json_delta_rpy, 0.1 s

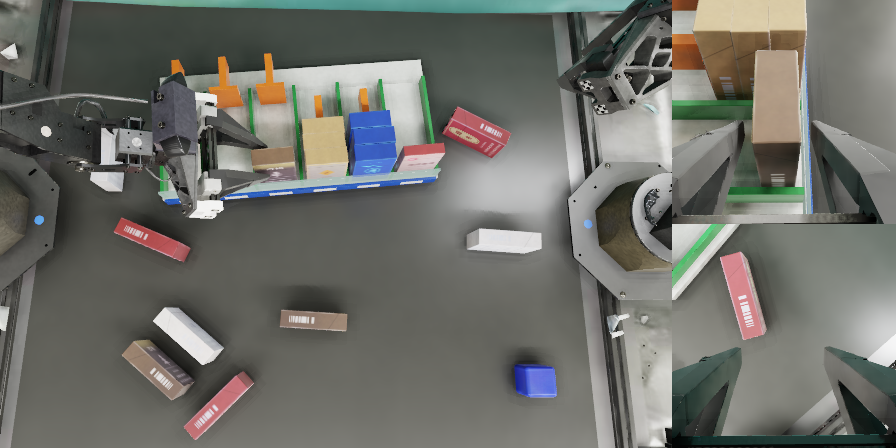R 154 -294 215, 29 33 -90, 75 -67 0, 43. L 71 79 94, 10 -88 -47, -99 -12 1, 32. Camera -137 -3 677, 21 -3 -98, 1 -100 4

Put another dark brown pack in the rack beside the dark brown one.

{"right": {"grip": 0.76}, "left": {"position": {"x": -0.3, "y": 0.3, "z": 1.0}, "grip": 0.59}}
